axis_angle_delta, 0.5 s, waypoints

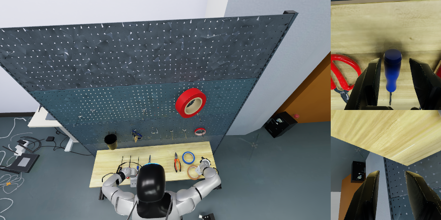R 301 -354 106, 48 -33 -81, 69 71 12, 30. L 240 176 19, 19 1 -98, -2 100 1, 34. Camera -91 -58 1198, 63 0 -77, -1 -100 -1

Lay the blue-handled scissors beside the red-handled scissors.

right position: 0.0 0.1 0.0; rotation: -0.39 0.91 0.14 0.4; gripper: 3.0
left position: -0.2 -0.6 5.6; rotation: -0.39 -0.42 0.82 9.7; gripper: 2.8
